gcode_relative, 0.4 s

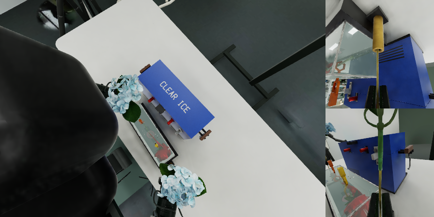R 171 -256 148, 74 67 -2, 67 -73 -15, 3. L 176 145 152, 58 -45 -68, 60 80 -1, 3. Camera 202 -124 894, 12 18 -98, 82 -58 0

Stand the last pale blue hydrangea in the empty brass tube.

T1 G91 G1 X-0.5 Y6.9 Z-19.2 A-5.3 B0.2 C0.3 S0.0
T2 G91 G1 X0.1 Y0.2 Z-20.2 A0.0 B0.0 C0.0 S0.0
